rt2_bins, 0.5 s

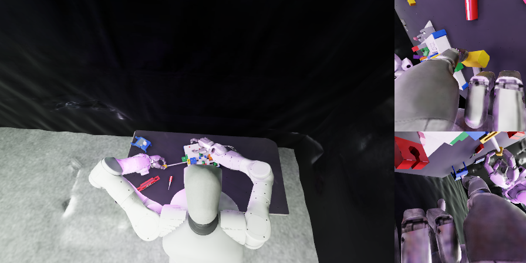R 527 85 141, 2 74 -68, -95 -21 -25, 49, tips -44 -65 202, -41 -123 201, -18 -75 99, 1 -78 91, 19 -87 80. L 386 273 76, -24 -62 -75, 81 30 -50, 17, tips -40 83 194, -40 110 196, -17 75 101, 3 76 93, 21 82 84. Camera -86 36 1324, 53 2 -85, 8 -100 2

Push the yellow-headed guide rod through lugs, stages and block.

0 128 128 128 128 128 128 116 128 128 128 128 128 128 128 128 128 128 128 128 128 128 128 130 122 128 128 128 128 227 128 128 128 128 128 128 128 128 128 128 128 128 128 128 128
